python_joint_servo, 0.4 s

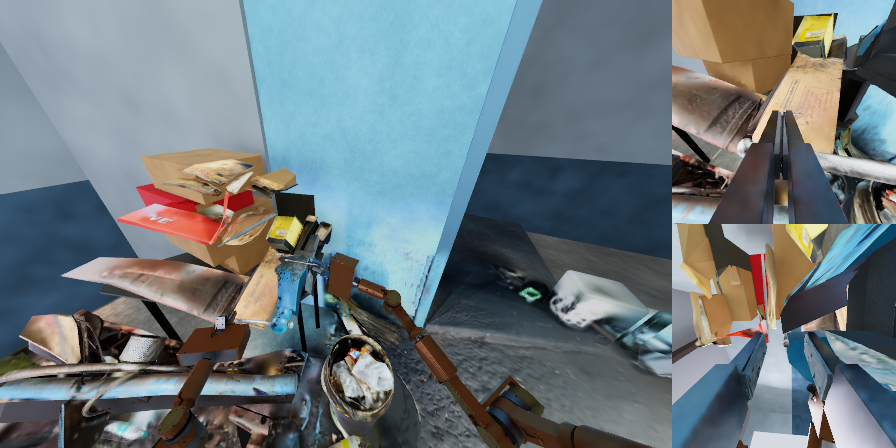R joints 129 -97 -99 -75 87 35 20, 634 48 271, 47 88 8, 0 8 -100, 27. L joints 92 93 -58 -108 70 51 -74, 533 332 150, 98 6 -21, 6 -100 0, 0. Base. Camera 109 -2 739, 87 -4 -49, -4 -100 0
right.servo_j([2.253, -1.693, -1.723, -1.303, 1.526, 0.612, 0.344])
right.gripper.move(0.027)
left.servo_j([1.609, 1.627, -1.010, -1.878, 1.216, 0.890, -1.292])
left.gripper.move(0.000)
base.move(0.000, 0.000, 0.000)

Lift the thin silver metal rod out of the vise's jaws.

right.servo_j([2.266, -1.695, -1.727, -1.287, 1.528, 0.604, 0.342])
right.gripper.move(0.026)
left.servo_j([1.608, 1.627, -1.010, -1.872, 1.218, 0.886, -1.299])
